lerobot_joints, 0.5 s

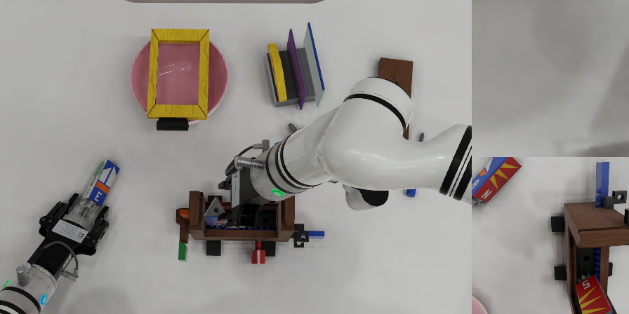R joints 68 94 -141 -73 -94 -59 -29, 328 16 149, -2 38 -92, -100 1 3, 36. L joints 16 -115 108 62 49 22 126, 339 231 18, 77 -31 -55, 38 92 3, 43. Camera 165 5 950, 27 0 -96, 0 -100 0
{"right_j1.pos": 67.8, "right_j2.pos": 94.1, "right_j3.pos": -141.1, "right_j4.pos": -73.0, "right_j5.pos": -94.4, "right_j6.pos": -59.3, "right_j7.pos": -29.3, "right_grip.pos": 57, "left_j1.pos": 16.0, "left_j2.pos": -115.1, "left_j3.pos": 108.1, "left_j4.pos": 61.5, "left_j5.pos": 48.9, "left_j6.pos": 22.3, "left_j7.pos": 126.0, "left_grip.pos": 69}

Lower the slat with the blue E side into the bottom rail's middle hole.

{"right_j1.pos": 67.8, "right_j2.pos": 94.1, "right_j3.pos": -141.1, "right_j4.pos": -73.0, "right_j5.pos": -94.4, "right_j6.pos": -59.3, "right_j7.pos": -29.3, "right_grip.pos": 56, "left_j1.pos": 15.6, "left_j2.pos": -115.6, "left_j3.pos": 106.9, "left_j4.pos": 60.1, "left_j5.pos": 48.4, "left_j6.pos": 23.9, "left_j7.pos": 127.0, "left_grip.pos": 0}
